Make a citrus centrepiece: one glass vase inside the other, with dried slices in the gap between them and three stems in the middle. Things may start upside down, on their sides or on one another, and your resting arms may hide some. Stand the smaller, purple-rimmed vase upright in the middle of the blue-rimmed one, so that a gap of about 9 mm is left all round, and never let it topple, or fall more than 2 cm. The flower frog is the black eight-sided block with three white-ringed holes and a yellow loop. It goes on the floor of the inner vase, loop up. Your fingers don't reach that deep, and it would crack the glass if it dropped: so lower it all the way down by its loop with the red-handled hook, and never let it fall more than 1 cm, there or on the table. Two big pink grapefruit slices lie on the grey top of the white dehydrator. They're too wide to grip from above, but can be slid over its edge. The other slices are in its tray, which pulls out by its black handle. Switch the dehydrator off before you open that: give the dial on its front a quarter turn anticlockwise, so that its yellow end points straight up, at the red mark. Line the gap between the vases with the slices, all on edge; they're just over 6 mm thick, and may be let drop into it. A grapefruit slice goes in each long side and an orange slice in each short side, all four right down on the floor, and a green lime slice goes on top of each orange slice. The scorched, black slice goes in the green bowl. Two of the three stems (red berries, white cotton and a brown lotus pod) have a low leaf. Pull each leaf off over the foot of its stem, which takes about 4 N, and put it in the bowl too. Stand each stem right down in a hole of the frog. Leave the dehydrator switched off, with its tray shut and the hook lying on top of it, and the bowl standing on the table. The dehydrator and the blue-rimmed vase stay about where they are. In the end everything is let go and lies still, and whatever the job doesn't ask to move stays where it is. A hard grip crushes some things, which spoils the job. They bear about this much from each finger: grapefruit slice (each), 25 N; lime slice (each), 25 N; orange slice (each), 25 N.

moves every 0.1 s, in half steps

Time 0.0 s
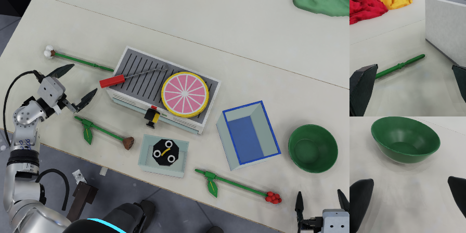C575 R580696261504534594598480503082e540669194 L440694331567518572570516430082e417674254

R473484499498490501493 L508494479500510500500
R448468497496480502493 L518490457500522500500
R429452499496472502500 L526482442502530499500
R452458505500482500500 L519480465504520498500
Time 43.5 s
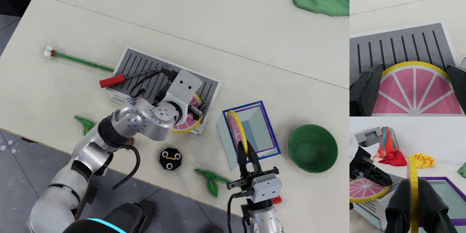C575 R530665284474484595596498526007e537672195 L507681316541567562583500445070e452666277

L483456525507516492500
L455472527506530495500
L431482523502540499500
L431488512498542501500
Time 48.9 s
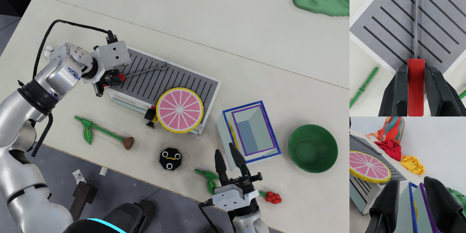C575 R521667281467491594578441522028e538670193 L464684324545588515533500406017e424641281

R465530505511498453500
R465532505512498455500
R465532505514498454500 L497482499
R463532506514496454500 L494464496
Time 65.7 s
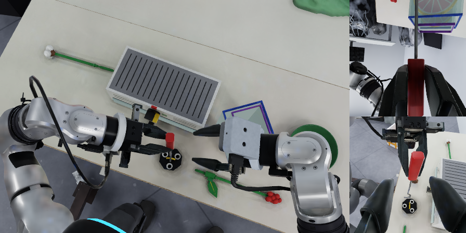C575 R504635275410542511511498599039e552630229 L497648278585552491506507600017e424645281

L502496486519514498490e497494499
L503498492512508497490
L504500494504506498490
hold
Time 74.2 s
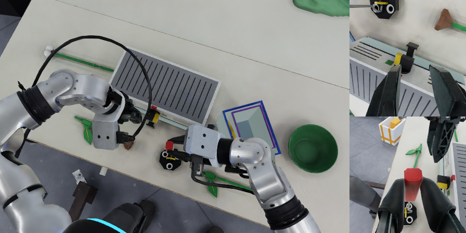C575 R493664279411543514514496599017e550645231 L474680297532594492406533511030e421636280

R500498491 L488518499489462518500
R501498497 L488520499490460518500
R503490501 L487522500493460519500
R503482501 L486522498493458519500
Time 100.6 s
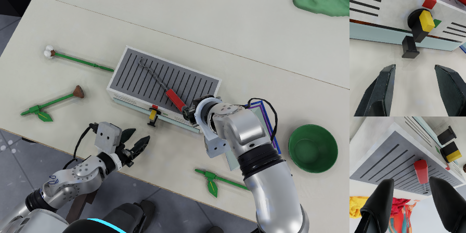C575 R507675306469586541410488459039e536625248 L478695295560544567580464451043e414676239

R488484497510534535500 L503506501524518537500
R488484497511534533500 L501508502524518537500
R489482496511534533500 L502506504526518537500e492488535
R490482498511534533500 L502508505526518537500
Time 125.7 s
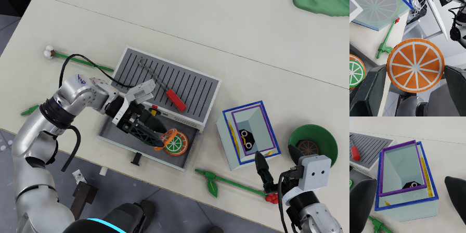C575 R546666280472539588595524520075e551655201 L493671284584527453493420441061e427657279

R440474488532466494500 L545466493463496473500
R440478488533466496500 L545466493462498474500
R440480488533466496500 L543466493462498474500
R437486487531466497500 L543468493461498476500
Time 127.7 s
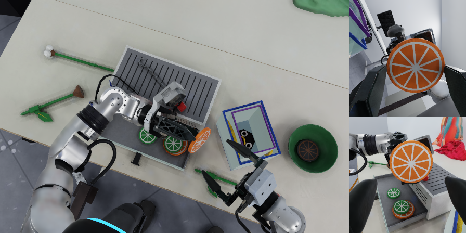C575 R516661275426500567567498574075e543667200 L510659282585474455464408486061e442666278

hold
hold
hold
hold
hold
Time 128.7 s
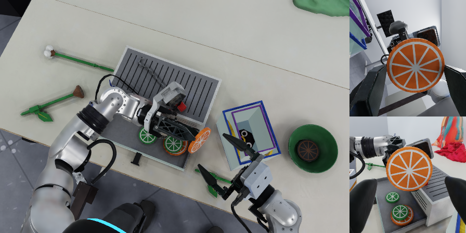C575 R513660279426499567567498574075e544668204 L510659282585474455464408486061e442666278

R462504528
R477506517
R487506506
R493502503
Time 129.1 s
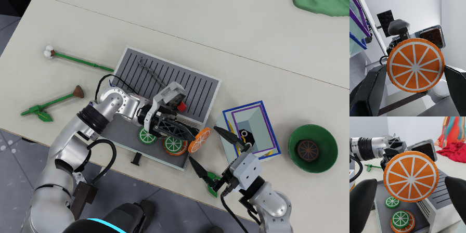C575 R509661282426500567567498574075e543669207 L510659282585474455464408486061e442666278

R495502502501498502494
R496500500501498502494
R496500502501498502489
R496498500502498499489
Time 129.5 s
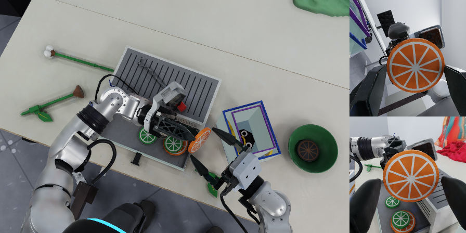C575 R509661282425500567567499575064e543669207 L510659282585474455464408486061e442666278

R496498502500498500489
R498498501500500500489
R500500500500500500494
R500500500500500500494
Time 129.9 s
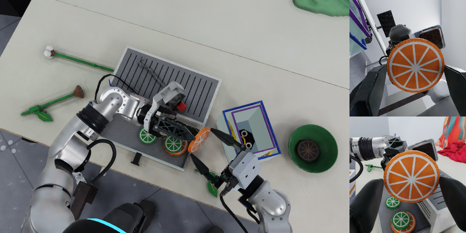C575 R509661282425500566566498575061e543669208 L510659282585474455464408486061e442666278

R500500500500500500494 L502502499500500500515
R500500500500500500504 L502502499501500502515
L502502499501500502511
hold
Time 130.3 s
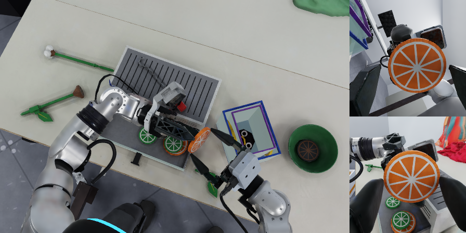C575 R509661282425500566566498575061e543669208 L510660282586475455465407486075e441666278

hold
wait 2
R506500495 L475506513
R512500488 L453514526
R539494484502514505500 L434518534513490505500
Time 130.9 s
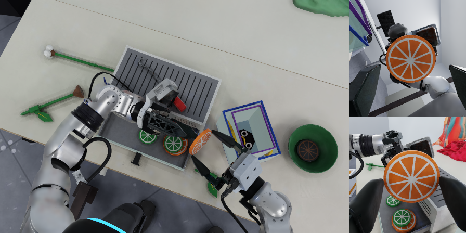C575 R510662281426501567567499574061e543669206 L505661285586475456465408485075e438665278

R563488484505528511500 L431512532525478506500
R577480485507534516500 L427504529533472505500
R581474489507536516500 L428494531536470501500
R582476491507538516500 L429490532537468503500
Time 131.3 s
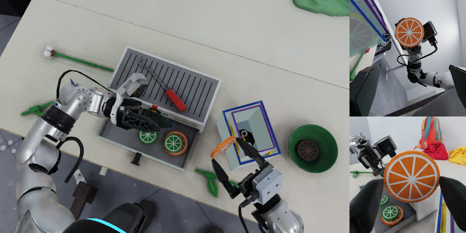C575 R520660279438495578578503562061e541669199 L494663289592485464472409468075e427663275

R583480493507540516500 L427490533537468503500
R581486494508540518500 L426488532538468502500
R581490494507540516500 L425488534540468501500
R571504496505536515500 L429490532539472504500
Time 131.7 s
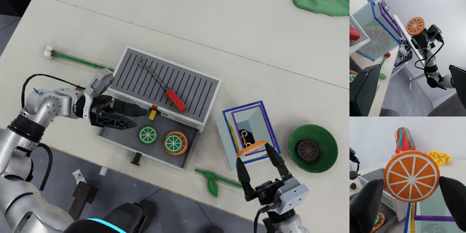C575 R535659278461486591591510540061e538671194 L479664295598494482485418445075e414660268

R557510496504532514500 L437488531535476504500
R545514497503526512500 L448490526530480504500
R530510497501518506500 L466492518521486502500
R516506497499508503500 L473494517519488502500
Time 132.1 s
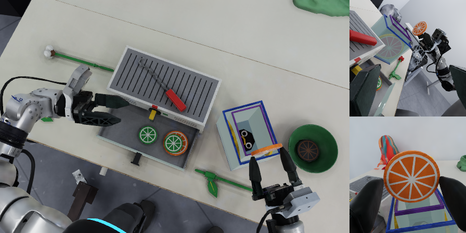C575 R541660278475482595595516528061e535673193 L472663298600497491492426433075e409657264

R507502497 L474496514515490504500
R505502498 L471500513516490506500
R504502498 L473498512513490505500
R504504498 L477498513513492505500
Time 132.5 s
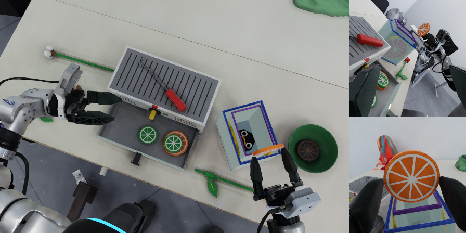C575 R542660278476482595595516527061e535672193 L468663299600499496496431428075e408656262

L477498513511492506500
L477500513511492506500
L477502513511490504500
L483500510509494505500
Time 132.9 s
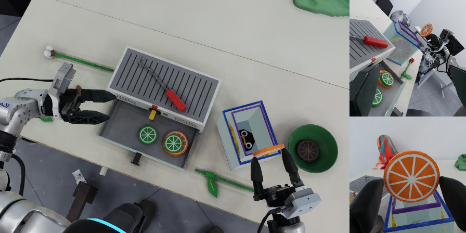C575 R542661277476483596595516527061e535672192 L465663300600500499499434425075e407655261

L488500508506496504500
L492502506
L492502506
L492502506
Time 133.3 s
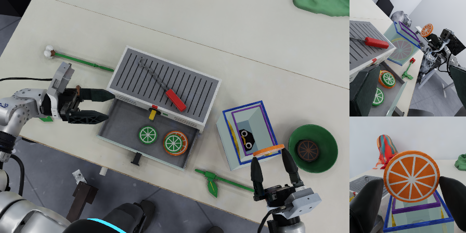C575 R542661277476483596595516527061e535672192 L465662301600501499500435424075e406655261

L492502506
L494502505
L497502503
hold
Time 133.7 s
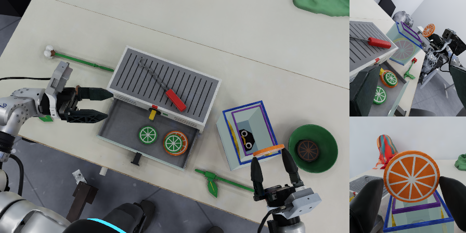C575 R542661277476483596595516527061e535672192 L464663301600502500501436424075e406655261

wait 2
R499516498
R499530498
R499536498
R496528502
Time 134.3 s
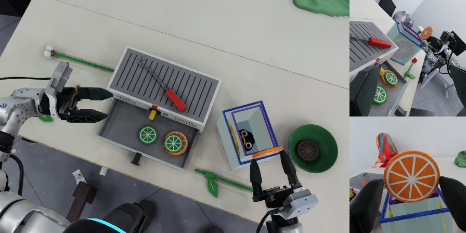C575 R543665277476483596595516526061e533674192 L464663301600502500501436423075e406655261

R495518504
R495516504
R495514502
R495516502
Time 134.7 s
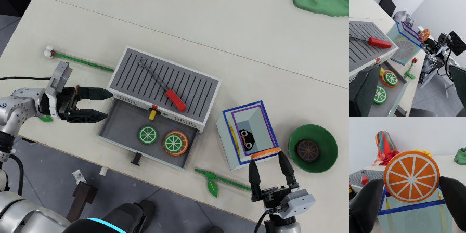C575 R543668277476484596595516526061e532674193 L464663301600502500501436423075e406655261

R495516502
R495514502
R496514502
R496510500
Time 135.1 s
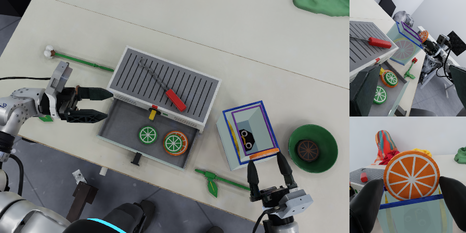C575 R542670277476483596595516527061e531675193 L464663301600502500501436423075e406655261

R496508502
R496506502
R496506502
R496502502
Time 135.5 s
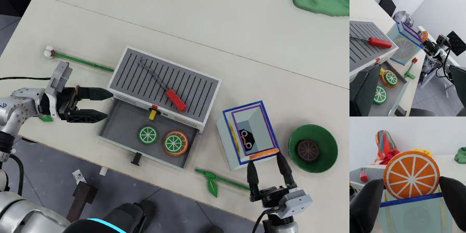C575 R542671277476483596595516527061e531675194 L464663301600502500502436424075e406655261

R496502502
R496502502
R496502500
hold
hold
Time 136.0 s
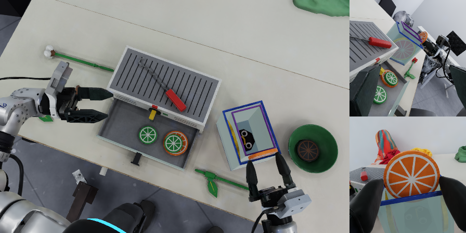C575 R542671277476483596595516527061e531675193 L464663301600502500502436424075e406655261

hold
hold
R500498500499500498514
R500498500499500498511
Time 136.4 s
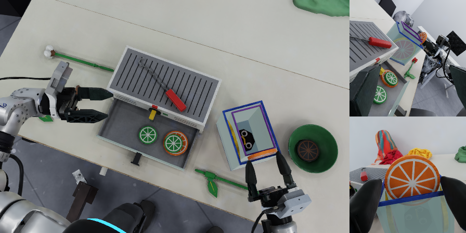C575 R542671277476483596595516527065e531675193 L464663301600502500502436424075e406655261

R498498501499500498507
hold
hold
hold
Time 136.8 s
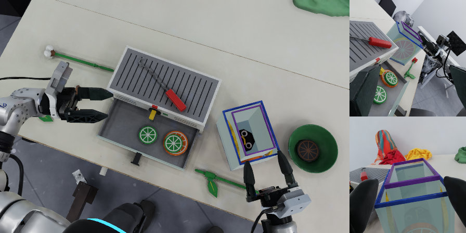C575 R542671277476483596595516527072e531675193 L464663301600502500502436424075e406655261

R504480485
R508456470
R494454477493492490500
R477464493487484482500
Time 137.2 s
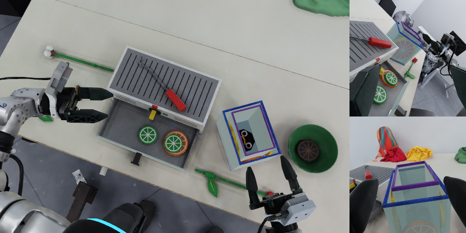C575 R541667274472489595595512529072e534671189 L464663301600502500502436424075e406655261

R464480503479478474500
R462488504477478473500
R459490506477478473500
R459492508475480474500
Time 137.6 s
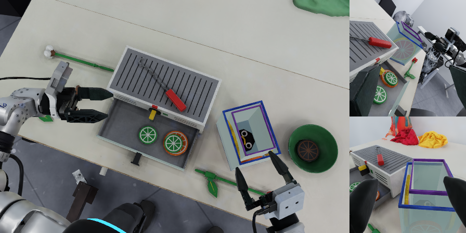C575 R534665274459509591591500542072e542664190 L464663301600502500502436424075e406655261

R456498509475480474494
R453504508474480472494
R453508508474480472489
R453512508474478472491
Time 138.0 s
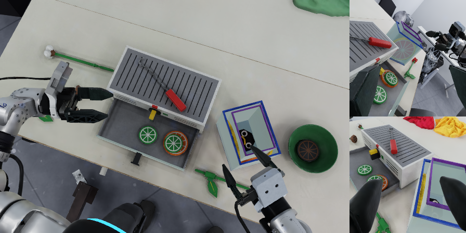C575 R526664276450530581583490554062e549657196 L464663301600502500502436424075e406655261

R453520508472480473494
R455526507470480474500
R454534506469480475500
R457540507467480476500
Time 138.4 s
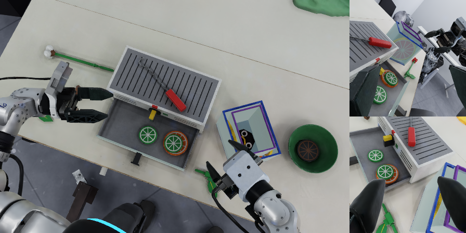C575 R517667278446550568572485568058e553651208 L464663301600502500502436424075e406655261

R459548506466482474500
R461552507464482475500
R464556508463484473500
R467556511465484472500
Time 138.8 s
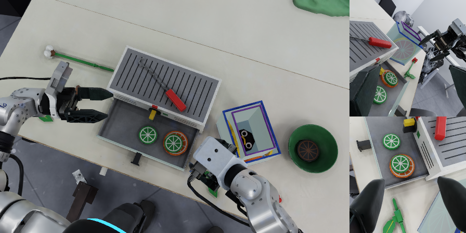C575 R508673279447569549559488580058e552647223 L464663301600502500502436424075e406655261

R471556513466484469500
R474554516468484468500
R478552519470488468500
R479552521472490467500
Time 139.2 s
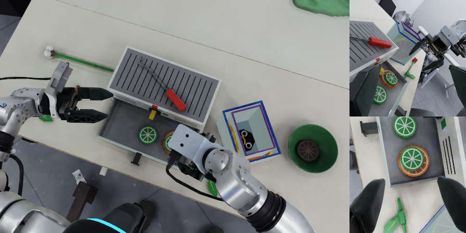C575 R502682281456585529546494588058e546644238 L464663301600502500502436424075e406655261

R490534518481496478500
R496528520485498476500
R494522520486498478500
R487520524487496477500
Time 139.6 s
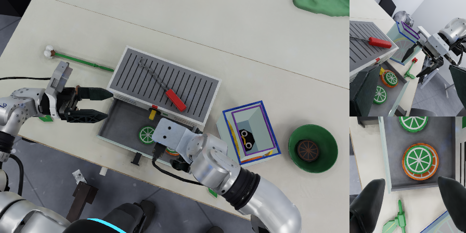C575 R499687282467593516541498591058e538641247 L464663301600502500502436424075e406655261

R498514521493502484500
R500510520494502487500
R498506519497502488500
R494504520496500486500
